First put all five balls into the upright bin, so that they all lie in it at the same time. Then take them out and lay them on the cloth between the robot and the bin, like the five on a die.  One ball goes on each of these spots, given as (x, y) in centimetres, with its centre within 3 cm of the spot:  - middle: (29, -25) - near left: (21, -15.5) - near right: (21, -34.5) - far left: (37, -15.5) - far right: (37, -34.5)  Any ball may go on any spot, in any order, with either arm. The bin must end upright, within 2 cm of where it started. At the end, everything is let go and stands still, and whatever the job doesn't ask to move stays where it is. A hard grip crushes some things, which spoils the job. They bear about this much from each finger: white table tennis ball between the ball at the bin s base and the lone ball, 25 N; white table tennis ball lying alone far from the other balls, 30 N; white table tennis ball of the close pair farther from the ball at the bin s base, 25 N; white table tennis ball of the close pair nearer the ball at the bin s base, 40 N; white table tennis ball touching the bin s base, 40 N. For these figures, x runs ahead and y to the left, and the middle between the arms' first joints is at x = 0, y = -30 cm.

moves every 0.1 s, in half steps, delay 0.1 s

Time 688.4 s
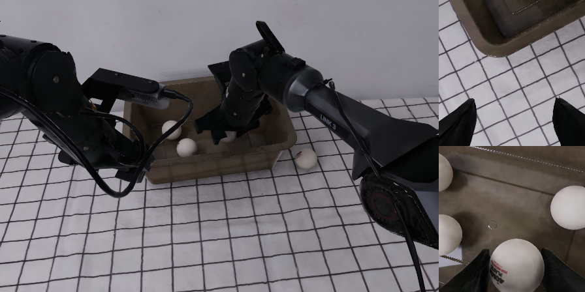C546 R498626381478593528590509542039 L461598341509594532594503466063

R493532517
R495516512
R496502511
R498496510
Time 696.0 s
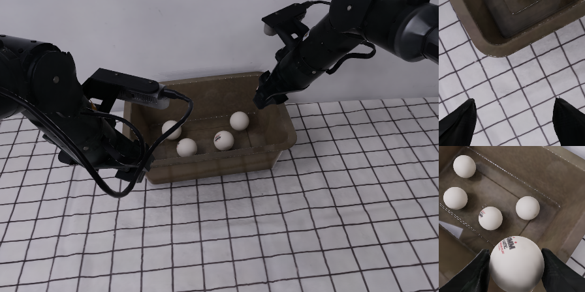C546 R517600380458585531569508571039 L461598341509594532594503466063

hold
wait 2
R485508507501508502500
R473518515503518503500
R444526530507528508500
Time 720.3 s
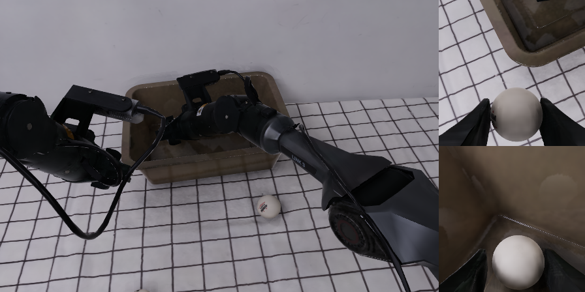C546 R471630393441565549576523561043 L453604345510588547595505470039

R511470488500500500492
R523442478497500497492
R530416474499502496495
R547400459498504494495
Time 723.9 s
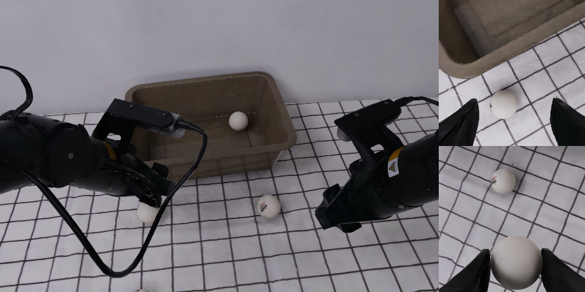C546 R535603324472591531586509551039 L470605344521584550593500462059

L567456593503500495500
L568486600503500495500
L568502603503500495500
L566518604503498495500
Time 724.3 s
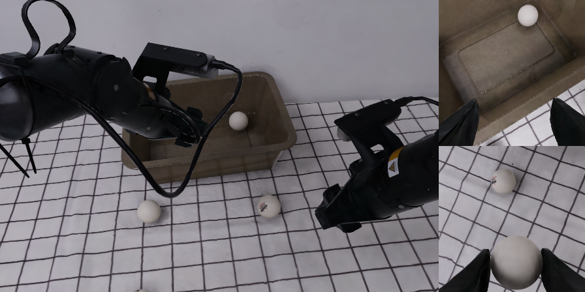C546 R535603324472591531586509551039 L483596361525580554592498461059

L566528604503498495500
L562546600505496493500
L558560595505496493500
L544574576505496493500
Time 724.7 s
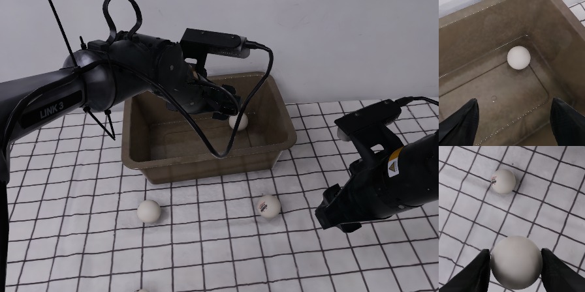C546 R535603324472591531586509551039 L495603379528577557592495462059

L534578561505496493500
L519564537506496495500
L508548522506498495500
L505520512505498496500
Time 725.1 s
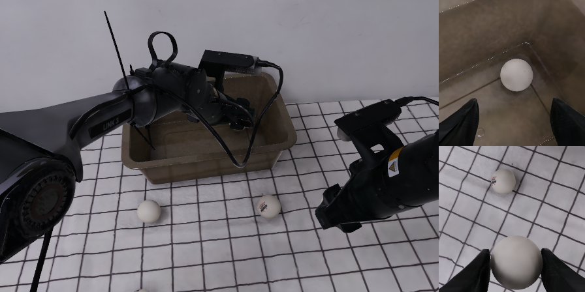C546 R535603324472591531586509551039 L500617388529576559593492464059

L500506506
hold
hold
hold
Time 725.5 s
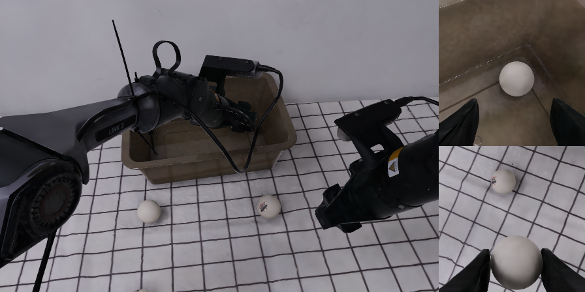C546 R535603324472591531586509551039 L500618389530574560593492464059

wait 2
R488514486496494498500 L507516515
R475528474493486495500 L519532528
R454548447490474488500 L524546540
R434566427486464483500 L525554542498502501500
R428576417485460479500 L520548533
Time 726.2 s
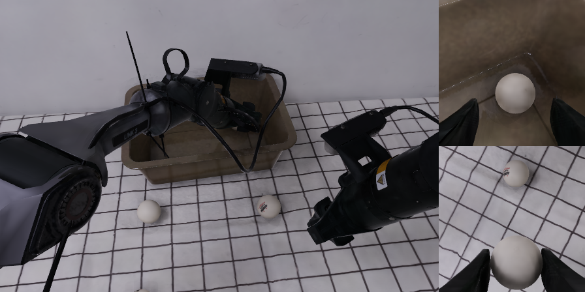C546 R531607320473593526581508558039 L503623394531573561593491464059

R430578415485458479500 L515538527
R439576426487464479500 L509520513
R446576438489468481500 L504506505
R464574462493480485500
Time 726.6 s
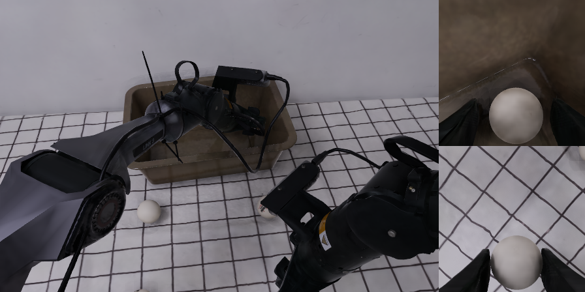C546 R520619307479597513567505574039 L506630399530574560593491464059

R477570483495488491500 L500498497
R485554497 L500502497500502503495
R492546499 L500502497500502503495
R496530495 L499500498500502503492
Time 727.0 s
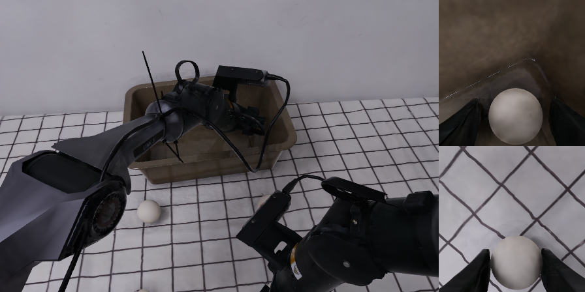C546 R516628305482598510563504578039 L506630399530574560593491464055

R499520493 L499500498500500503492
R501512492 L499500498500500503492
R501512492 L500498500500500500492
R501512492497498497514 L495484488500500500492
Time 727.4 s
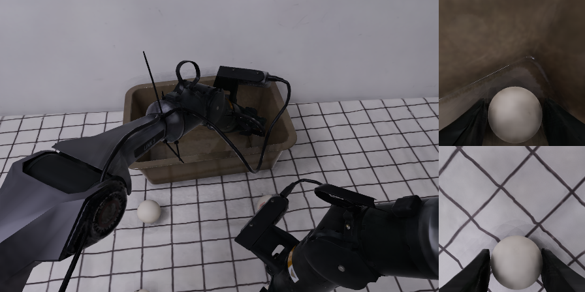C546 R516630305482598510563504578039 L506630398530574560593492463044

R502512493 L489472478500500500492
R502508493499498498512 L479450457492502507492
R502504496499500498505 L474428446486504512492
R503484495500500500510 L468412430478506517495
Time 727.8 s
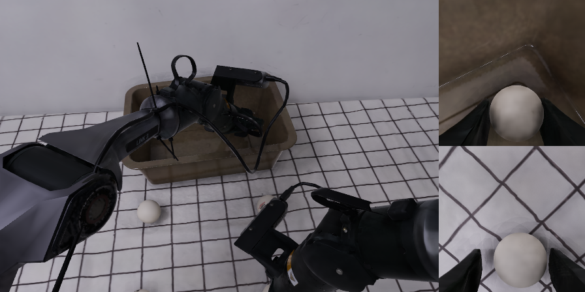C546 R516632304483598509562504578054 L504626394528577557593493464039

R506464495500500500508 L462406414473508521506
R522442492499502498500 L459410401471510522500
R537428491499506498500 L459414395473510521500
R569424494499514498500 L464424385476510518500
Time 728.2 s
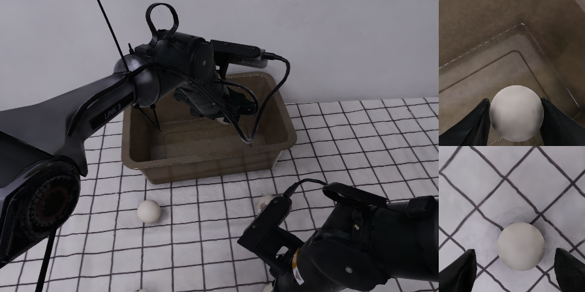C546 R517627303483598509562504578062 L498610381523586545592496461039

R594428495499522498500 L470432380479512515500
R620438492497532497500 L485464370481516514500
R628444489496536495500 L497492365482520513500
R620450489496538495500 L501518372485520510500
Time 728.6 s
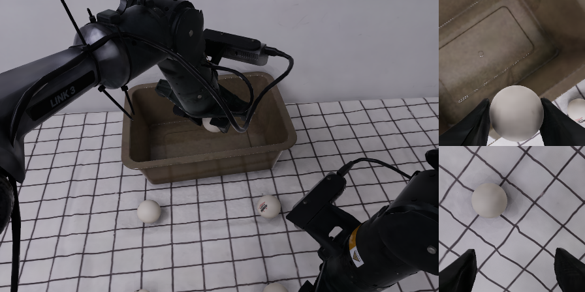C546 R532615302485598511571503570062 L495599361519592533589499454039

R608454491496538495500 L500530384489520509500
R584464491497530497500 L496524413494514505500
R564470492497524497500 L496512440498510501500
R539482493499514498500 L498500470
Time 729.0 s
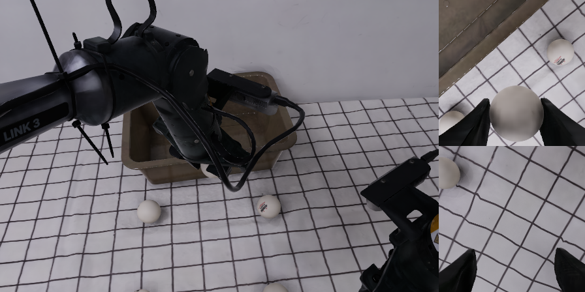C546 R547608301488598513583503555062 L494603342516596524584499446039

R519490494499508498500 L499496490
R510494496
R507496496
R507496496
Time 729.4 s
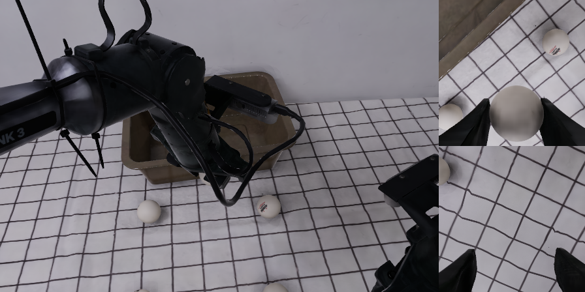C546 R550607301489599513585503552062 L494602340516596524583499444039

R507496496
R506496498
R504498499
hold
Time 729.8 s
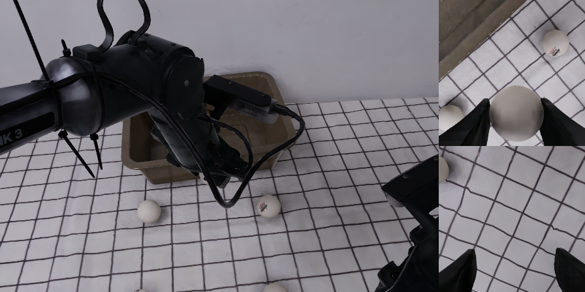C546 R551606300489599513586502552062 L494602340517595525583500444039

hold
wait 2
L497520487497502503500
L495540473494506505500
L490570448489510509500
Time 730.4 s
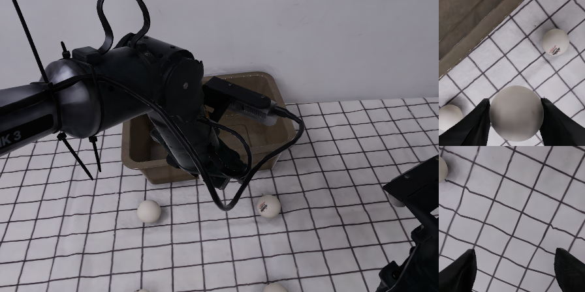C546 R551606300490599513586502551062 L494604339517596524583500444039

L485588431488512510500
L485594431488512510500
L487592440489512509500
L493582464492508507500
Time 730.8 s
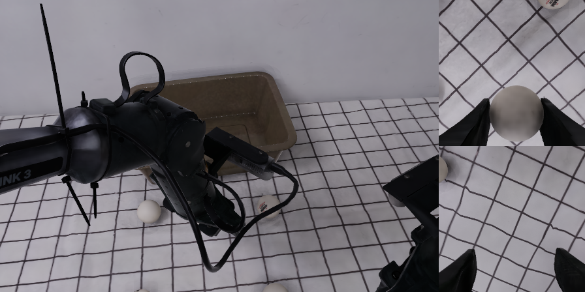C546 R551606300490599513586502551062 L491617328512598516579500438039

L497578481495506504500
L499566493
L500554497
L500534497
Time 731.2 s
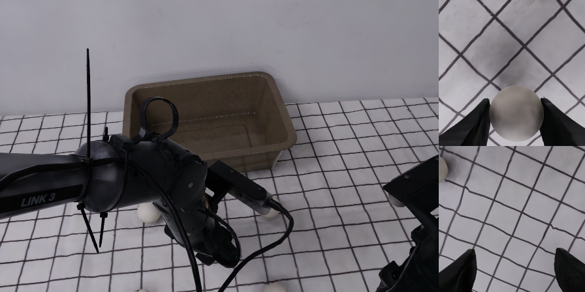C546 R551606300490599513586502551062 L490628324511598514577501436039

L500520497
L497514497
L497512497
L499512496497500503514
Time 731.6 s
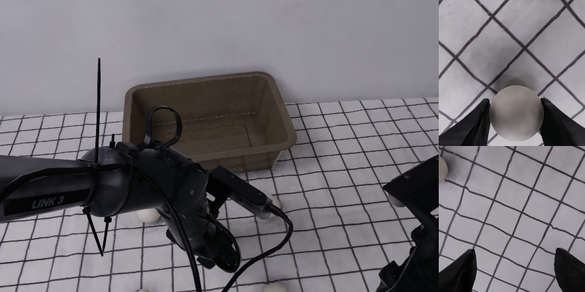C546 R551606300490599513586502551062 L490630324511598515576501435039

L497512497
L497510497497500503512
L499504498498500501505
L497482497498500501510
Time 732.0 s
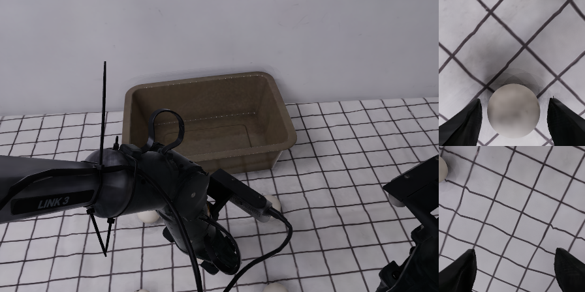C546 R551606300490599513586502551062 L490632324511599513576501435054

L496462493500500500508
L491428487
L488398484503500497500
L484386482505498496500
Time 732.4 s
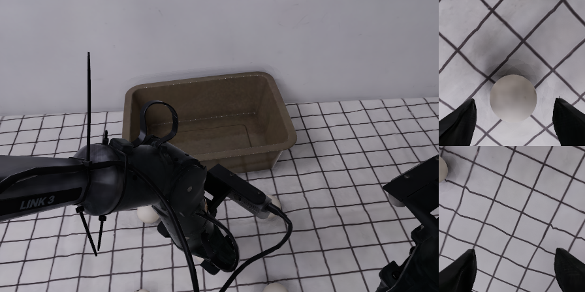C546 R551606300490599513586502551062 L489626323511598514576501435063

L483384480505498496500
L484406485
L485426486503498497500
L491456492
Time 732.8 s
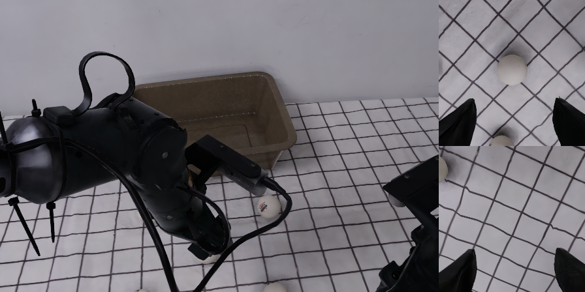C546 R551606300490599513586502551062 L488609320513598516576500435063

L495476497
L496486498
L496488501
L496488501
L497488500
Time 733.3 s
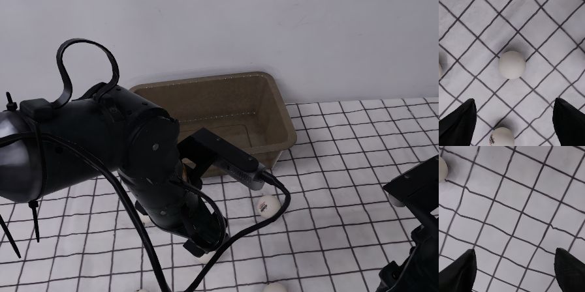C546 R551606300490599513586502551062 L487606319513598516576500435063

L498490501
L498494501
hold
hold
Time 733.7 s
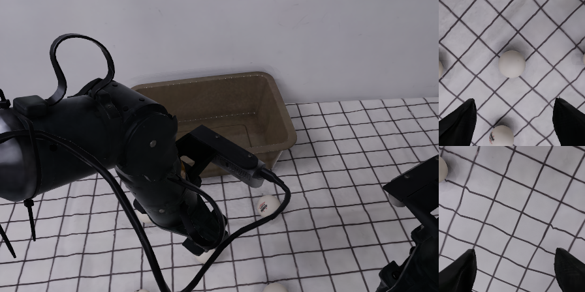C546 R551606300490599513586502551062 L487605319513598516577500436063

hold
hold
hold
hold
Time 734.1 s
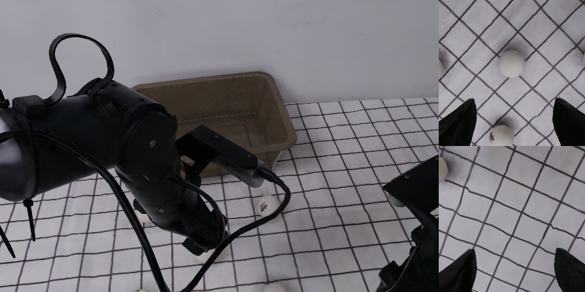C546 R551606300490599513586502551062 L487605319513598516577500436063

hold
hold
hold
hold
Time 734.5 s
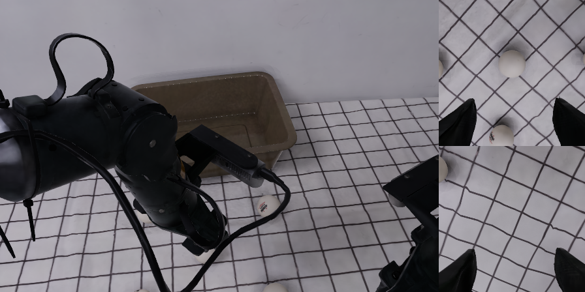C546 R551606300490599513586502551062 L487605319513598516577500436063

hold
hold
hold
hold
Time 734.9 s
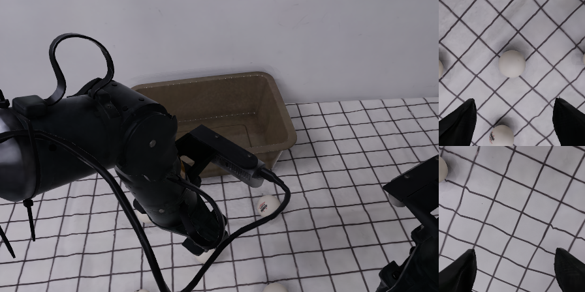C546 R551606300490599513586502551062 L487605319513598516577500436063

done
